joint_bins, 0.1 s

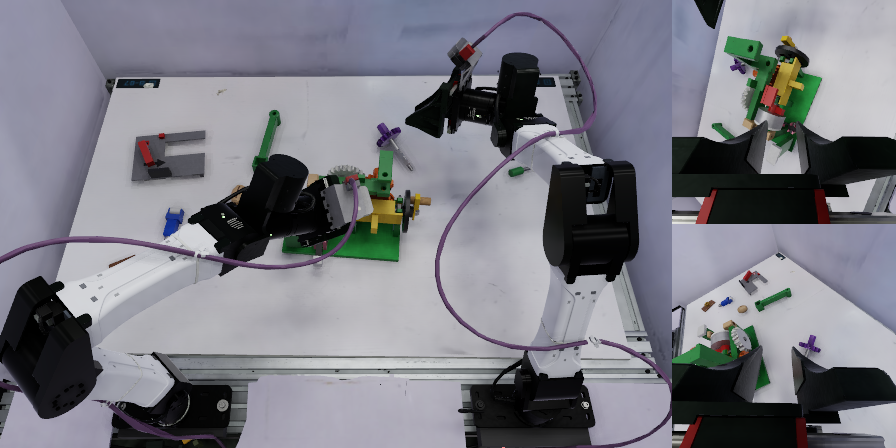R joints 3 116 82 13 -59 -2, 508 -130 192, 43 89 -18, 84 -46 -28, 42. L joints -44 78 56 -13 10 36, 289 24 189, 46 -68 -57, -88 -27 -39, 41. Camera -155 3 955, 48 2 -88, 0 -100 -2

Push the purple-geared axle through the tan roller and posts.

132 136 146 111 140 125 130 133 133 135 121 126 123 127
